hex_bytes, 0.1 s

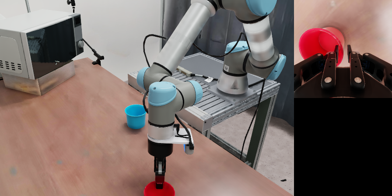R 39 649 596, 0 99 -16, 4 16 99, 22. Camera 713, 0 50 87, 100 0 0

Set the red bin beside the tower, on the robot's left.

8027FC7F9800800800FF6
